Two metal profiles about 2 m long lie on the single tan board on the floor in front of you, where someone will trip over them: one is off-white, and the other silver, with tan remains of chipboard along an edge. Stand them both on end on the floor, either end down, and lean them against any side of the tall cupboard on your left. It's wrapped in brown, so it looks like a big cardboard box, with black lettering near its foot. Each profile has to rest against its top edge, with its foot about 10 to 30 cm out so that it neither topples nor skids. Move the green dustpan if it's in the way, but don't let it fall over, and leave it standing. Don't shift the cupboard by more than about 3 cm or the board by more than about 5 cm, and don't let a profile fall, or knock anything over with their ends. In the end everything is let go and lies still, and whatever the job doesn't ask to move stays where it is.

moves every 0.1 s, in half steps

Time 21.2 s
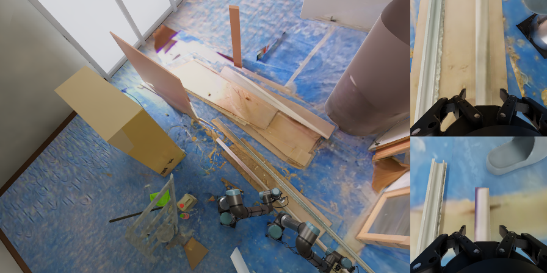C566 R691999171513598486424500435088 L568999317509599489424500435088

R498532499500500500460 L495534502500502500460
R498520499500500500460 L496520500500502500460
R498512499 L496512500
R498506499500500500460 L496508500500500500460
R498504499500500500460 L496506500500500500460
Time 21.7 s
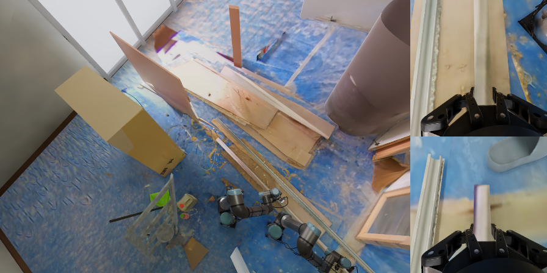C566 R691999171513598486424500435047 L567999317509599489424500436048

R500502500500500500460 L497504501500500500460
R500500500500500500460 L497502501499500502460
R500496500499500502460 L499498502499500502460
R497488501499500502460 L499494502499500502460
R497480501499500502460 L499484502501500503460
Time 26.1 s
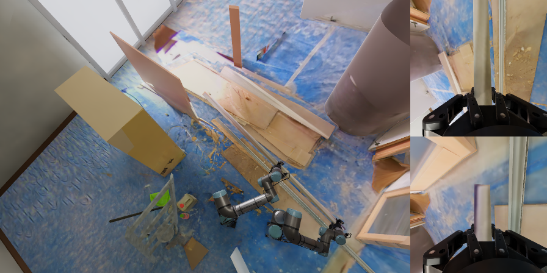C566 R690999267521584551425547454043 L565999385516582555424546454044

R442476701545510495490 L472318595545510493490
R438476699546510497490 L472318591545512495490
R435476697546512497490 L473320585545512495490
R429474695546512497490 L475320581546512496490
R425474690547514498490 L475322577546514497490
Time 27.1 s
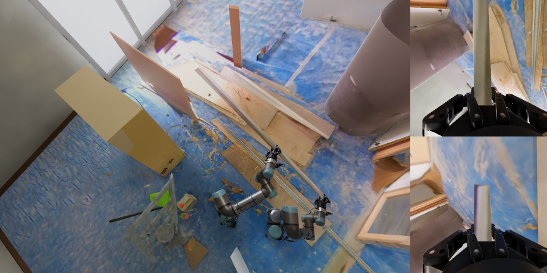C566 R670999324533553578422562492043 L557980410528547584421561491044

R390474669545518508490 L486328540548514505490
R384474664545518508490 L487328532550516506490
R377474656544518510490 L491330523549516508490
R369474650543520512490 L493332514548516510490
R360474641542520514490 L498336504548516512490
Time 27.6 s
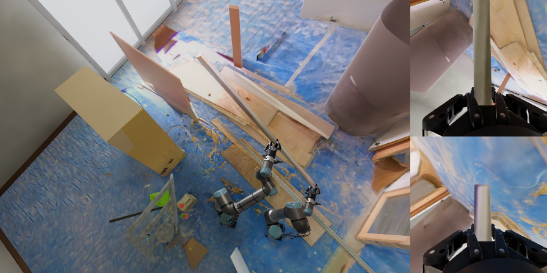C566 R654999348540536584420558513043 L556954415533526591419558513044

R353474636543520516490 L501338494549516514490
R345474626542520520490 L504342482548516516490
R338474616541518522490 L508346473547514518490
R328476604538518523490 L514354458546514520490
R323478593536516526490 L518360449545512522490
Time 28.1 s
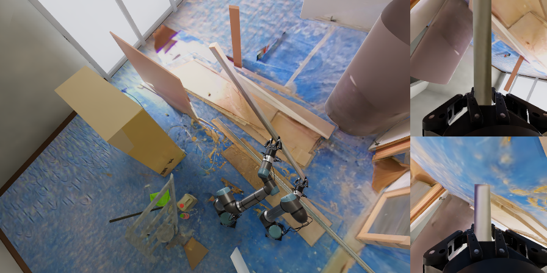C566 R631999367546524586417545533043 L556931412539506592417545532044

R315480582534514527490 L524370436544510523490
R309480571532512531490 L528380427542508524490
R303482559529510532490 L531392415541506526490
R301484549527506533490 L535404408538504527490
R304486540524502534490 L537420404535500528490
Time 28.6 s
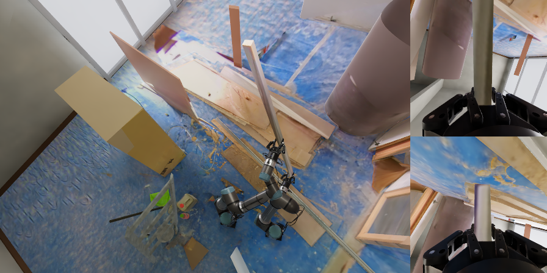C566 R603999378548518586414525544043 L561913402543491590413525544044

R310488531522500533490 L538434403532498526490
R329490525519496529490 L538450407528494525490
R345492519518494528490 L534462414525492523490
R369494515516492523490 L529474425522492519490
R390494512513492519490 L524482436517492515490
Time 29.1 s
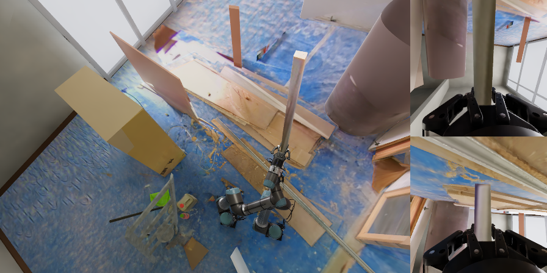C566 R578999382544517588410507544043 L566906389542484589410507543044

R416496509510494516490 L517486450514494513490
R437498507507494512490 L514492462509496509490
R458498504506496507490 L508494475506496505490
R472500502505498504490 L506496483505498504490
R484500501 L502496490
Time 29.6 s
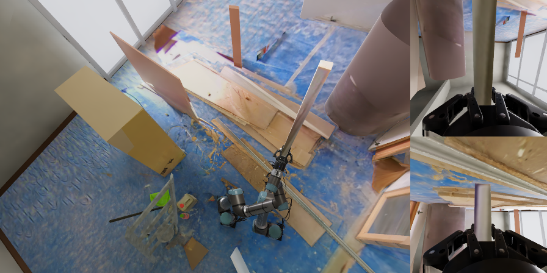C566 R569999383541516590409501541043 L569906383541481589409500541044

R491500500 L501496494
R496500500 L500496496
L497496496
L497496496
L496496498
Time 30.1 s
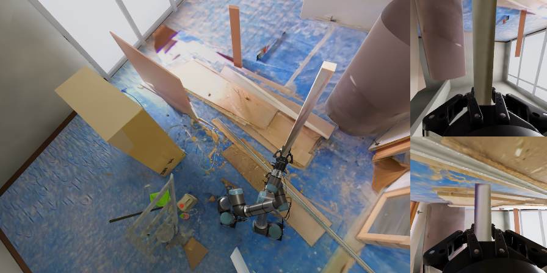C566 R568999383541515590409500541043 L569905383541481589409499541044

L496496498
L497498501
hold
hold
R501502498497500501540
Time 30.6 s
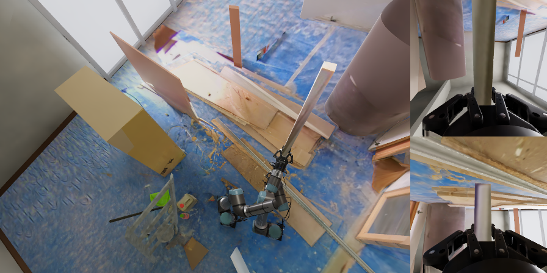C566 R568999383541515590409500541043 L569905383541481589409499541044

R499502497497500501540
R499502497497500501540
R499502497497500501540
R496494489500500500540
R493488483500500500524
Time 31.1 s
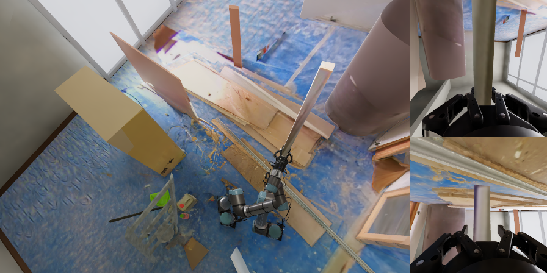C566 R568999382541516590409500541081 L569905383541481589409500541044

R480478457502500501508 L500500500
R469468434503500499505 L499500502
R464464423 L492500507
R462462418 L485502513500496500490
R468468432 L471502524500494500490
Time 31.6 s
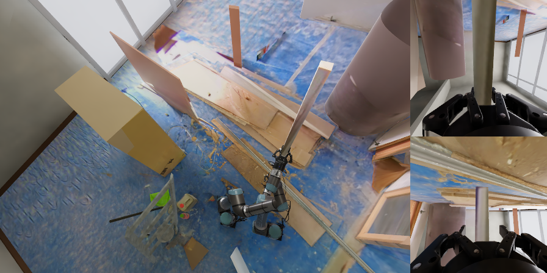C566 R564999374541516590409500541088 L568905384540481589409500541044

R476476449 L459504536500492500490
R485484466 L436504551500488500490
R492490480 L416504564500486500490
R495492491 L391504579500482500490
R498494495 L371504589500478500490
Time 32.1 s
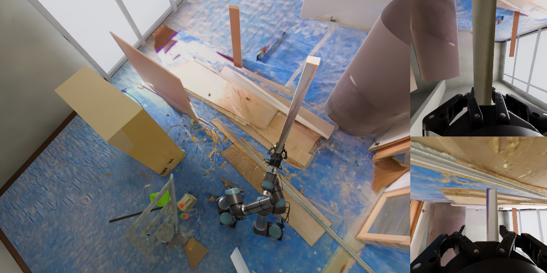C566 R562999369541516590409500541088 L557905392534481592406500535044

R499496497 L349504599500476500490
L331504603500472500490
L317506605500472500490
L306506605500470500490
L298508599500470500490
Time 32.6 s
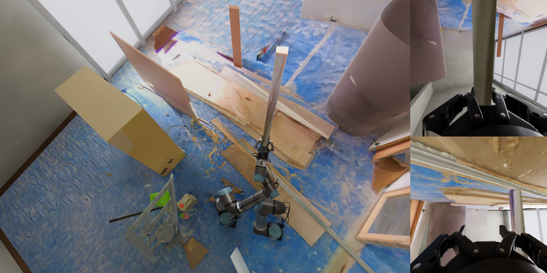C566 R562999368541515590409500541088 L532906407521480596402500521044

L292508592500470500490
L288508583500470500490
L284508577500470500490
L282508567499470502490
L278508561499470502490
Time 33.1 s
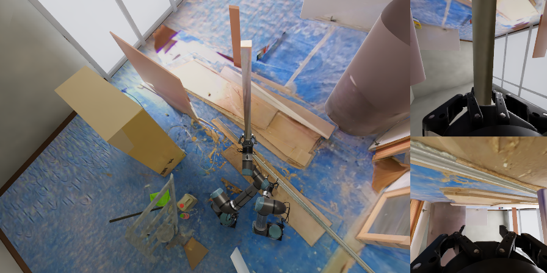C566 R562999368541515590409500541088 L499907420506480598400500506044

L276510551499472502490
L275510544500472500490
L273510534500472500490
L272510527500472500490
L272510518500472500490
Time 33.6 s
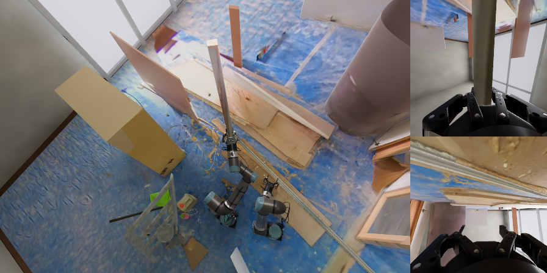C566 R562999368541515590409500541088 L465908426491480598400500491044

L271512511500472500490
L271512502500472500490
L270512495500472500490
L272512486498472499490
L271512479498472499490
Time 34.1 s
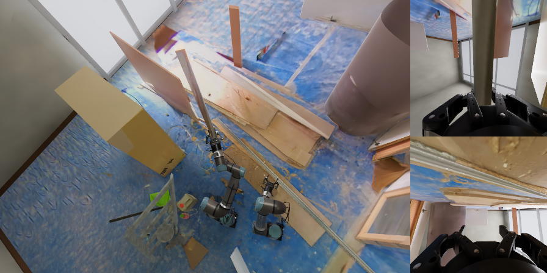C566 R562999368541515590409500541088 L430909427477480595403500476044

L273514469498472499490
L274514463500472500490
L275516455500472500490
L276516449500472500490
L277516443500474500490
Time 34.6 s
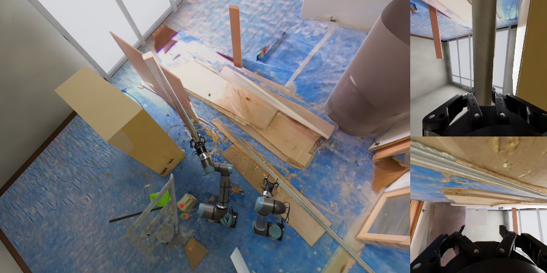C566 R562999368541515590409500541088 L396911421463481591407500462044

L280516437500474500490
L280516431500474500490
L283516425500474500490
L285520422500474500490
L285522422498474499490
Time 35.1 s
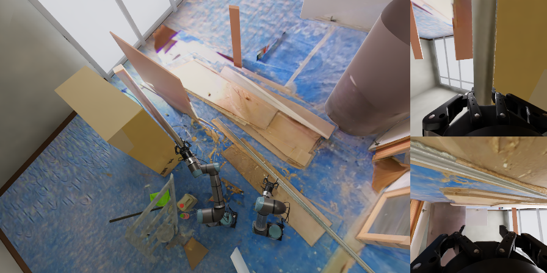C566 R562999368541515590409500541088 L363913410451480585413500450044

L286524418498474499490
L287524416498476499490
L292522416498476499490
L295522418496478498490
L302522428494478495490
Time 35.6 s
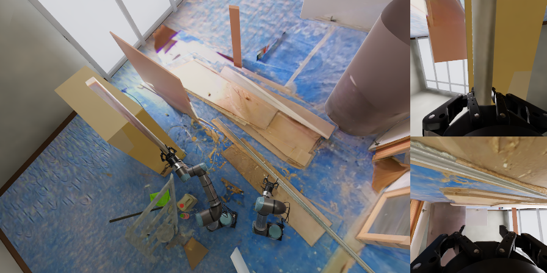C566 R562999368541515590409500541088 L331917398440482578420500439044

L309524436490480493490
L321526452487482490490
L330526466485484489490
L348526485486486487490
L363524499486490487490
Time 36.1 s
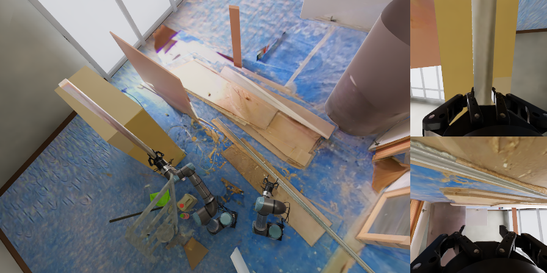C566 R562999368541515590409500541088 L305920391433490573426500432044

L385522514488492488490
L405520523490494489490
L424518528491496491490
L442516530493498492490
L457512526494498495490
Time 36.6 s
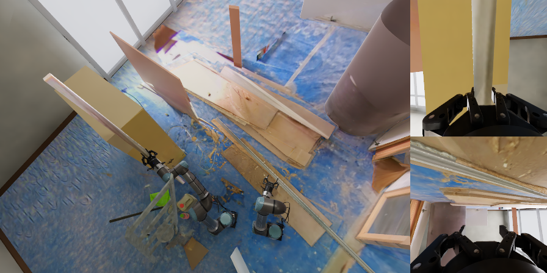C566 R562999368541515590409500541088 L291922394430497572428500430044

L470510521495498496490
L480506515
L488506512
L492504507
L496504505
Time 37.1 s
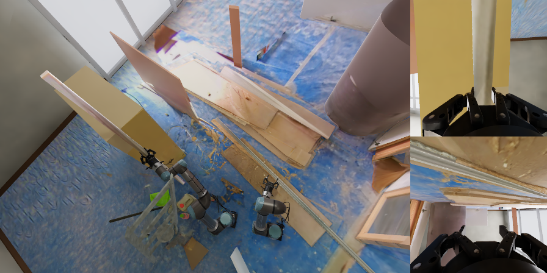C566 R562999368541515590409500541088 L289923396430499571429500430044

L496504505
L496504503
L498504504
L498502504
hold
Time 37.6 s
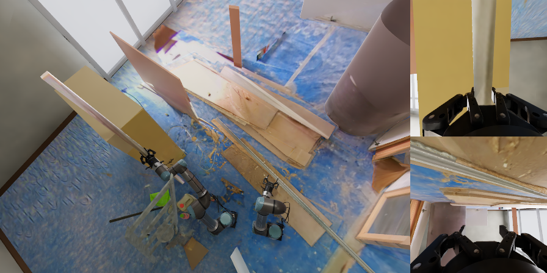C566 R562999368541515590409500541088 L288924396430499571429500430044

hold
hold
hold
L503502499
hold
L501506498
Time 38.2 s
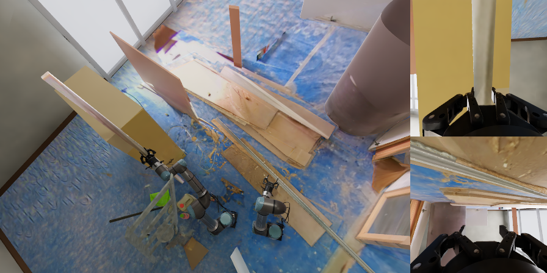C566 R562999368541515590409500541088 L288924397430500571429500430044

L502506496
L503504495
L503504495
L503504495
L503504495
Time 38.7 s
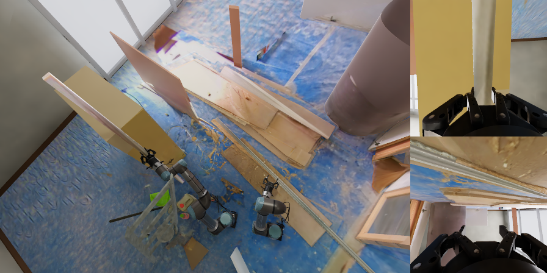C566 R562999368541515590409500541088 L288925397430500571429500430044

L503502495
L503502495
L503502495
L503504495
L503504495
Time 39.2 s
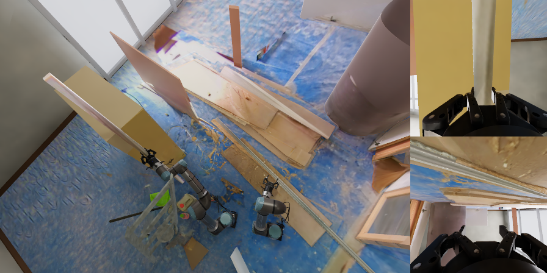C566 R562999368541515590409500541088 L288926397430500571429500430044

L503504495
L504504495
L504504495
L504504495
L504504495
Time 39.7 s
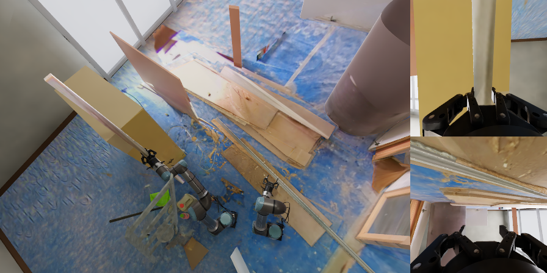C566 R562999368541515590409500541088 L288928397430500571429500430044

L503504495
L503504495
L503504495
L503504493
L503504493
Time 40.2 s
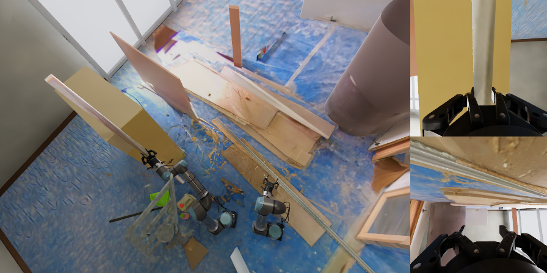C566 R562999368541515590409500541088 L289929396430500571429500430044

L503504493
L503504495
L503502495
L503502495
L503502495
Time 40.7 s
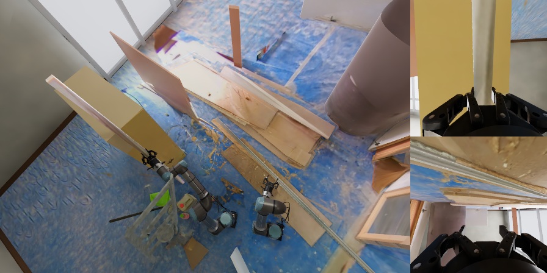C566 R562999368541515590409500541088 L289930396430500571429500430044

L503504495
L503504495
L503504495
L503504495
L503508495
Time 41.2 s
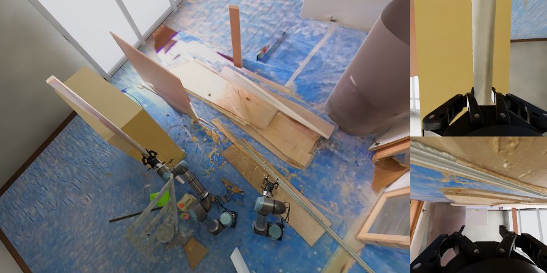C566 R562999368541515590409500541088 L289930396430499571429500430044

L502510496
L501512498
L500500500
L500500500
L499498502
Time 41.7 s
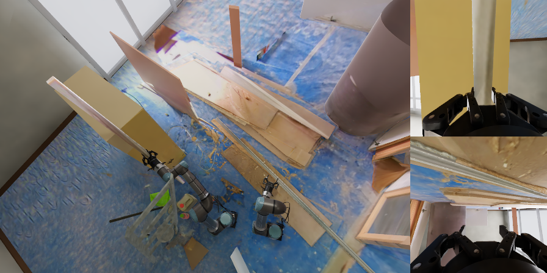C566 R562999368541515590409500541088 L290930395430499571429500430044

hold
hold
hold
hold
hold
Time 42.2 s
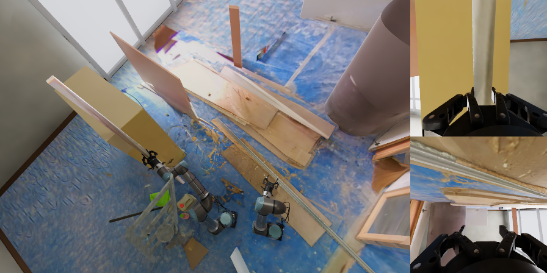C566 R562999368541515590409500541088 L290930395430499571429500430044

hold
hold
L501500498502500501540
L502500496502500501540
L502500496502500501540
L502502496502500501540
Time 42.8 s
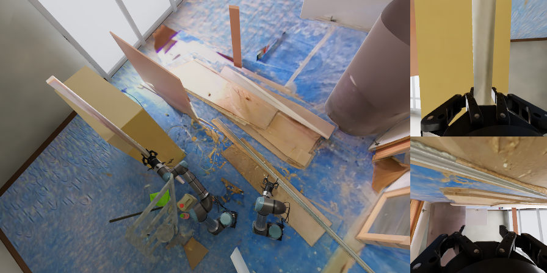C566 R562999368541515590409500541088 L290930395430498571429500430056

R496498505497500501500 L504500495500500500540
R493498510 L504506497500500500524
R477494534494496499500 L521504479498500499510
R461490554490494498500 L539504461498500499505
R450484576478488496500 L576510434
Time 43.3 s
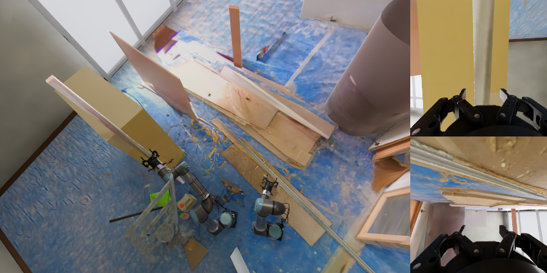C566 R560999372540518590409501540088 L292930393430498571429500430088

R444480591467482495500 L607516409
R458480573454476494500 L636532401492500494500
R477482553446470492500 L654546400485500486500
R504486515440468491500 L666564411474502476500
R529490485437466492500 L675578422466502468500
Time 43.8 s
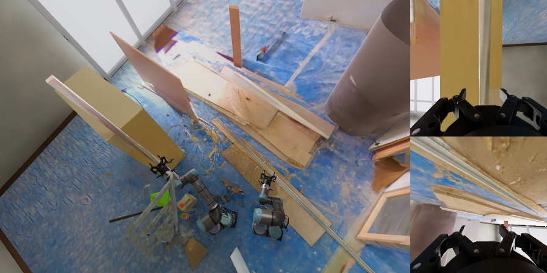C566 R555999381530538588405513527088 L312934379430506571429500430088

R553494454439468493500 L678592434460502463500
R567496434441468494500 L680600444456502461500
R581500414444470493500 L682608454455502461500
R589504403445472494500 L684612459455502461500
R596506391450472494500 L685618464456502461500
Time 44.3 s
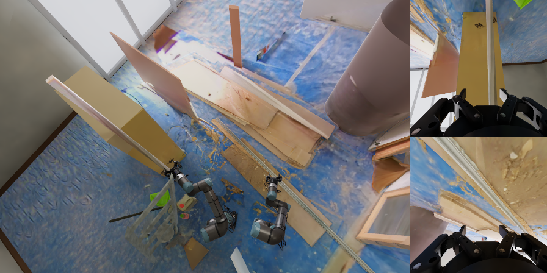C566 R566999372519563576403522506088 L340949371435535568428500431088

R602506384452474495500 L685620469456502461500
R607504378453474496500 L688622472457502464500
R611504374456476495500 L689624475459502465500
R615506366458476495500 L691626476458502467500
R616506363461478494500 L693626477460502468500
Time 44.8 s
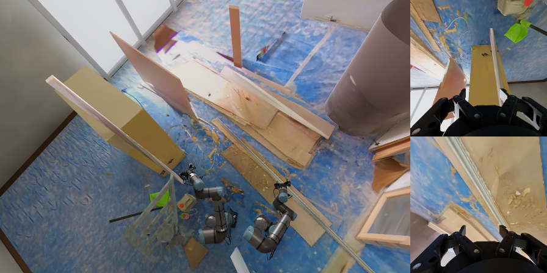C566 R582999354512579560404524487088 L369967368446561558427500432088

R620508360462478495500 L695628478462502469500
R621508358462480495500 L695628478464502469500
R624508355464480496500 L696628478465500472500
R625508354466482497500 L697628477466500473500
R626508352469482496500 L699630477466500473500
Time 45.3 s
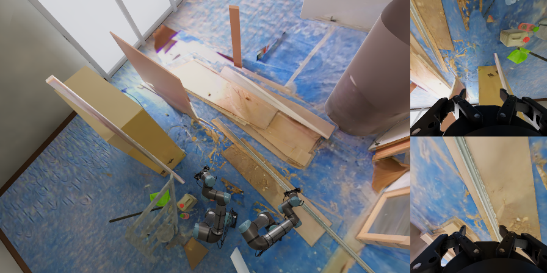C566 R601999332509589544407523472088 L398987365458579545426499433088

R629510351469484496500 L701630478468500474500
R630510349470484497500 L702630476468502474500
R630512347470484497500 L702630476470502475500
R631514345470484497500 L704630476471502477500
R634514344473486496500 L704630476471500477500
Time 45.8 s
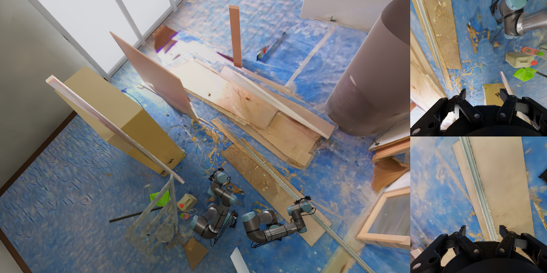C566 R621999310508595530410519461088 L429999362470590533425499433088

R634514344473486496500 L707632475473500478500
R634516344475486497500 L707632475475500479500
R635516343477488498500 L708630473475500479500
R635516343477488498500 L708630473476502480500
R635516343479488499500 L709628471475502482500
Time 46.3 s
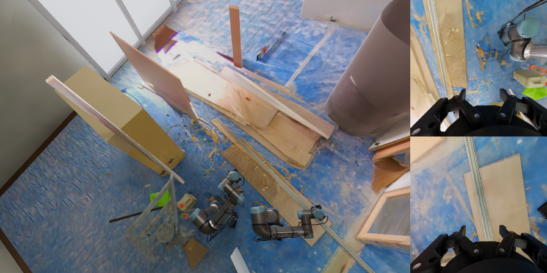C566 R641999287508598518413515453088 L460999359481596520425499434088

R636518341479488497500 L709628471477502483500
R636518341479490497500 L708628468477502483500
R636518341479490497500 L709628467479500483500
R636520341481490498500 L709628467479500483500
R636520341481490498500 L710628465481500484500
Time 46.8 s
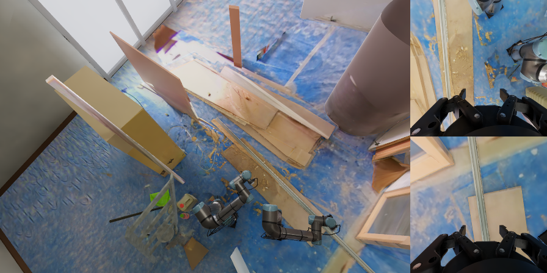C566 R662999263508599508416511447088 L492999355491599510425499434088

R636522341483492499500 L710626463481500484500
R636522341484492497500 L709626460483502485500
R635522343486492498500 L709626460483502485500
R635524343486492498500 L709626458483502485500
R635524343486492498500 L709626456484500488500
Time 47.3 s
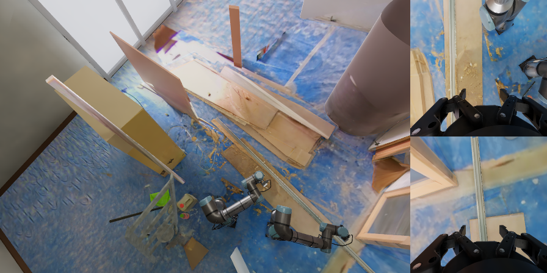C566 R682999240509600500419508442088 L523999349499600501424500435088

R635526343486492498500 L710626454484500488500
R635528343486494498500 L709624451485500489500
R634528344487494498500 L709624451485500489500
R634530344487494498500 L708624449485502489500
R633532346489494499500 L709624447487502490500
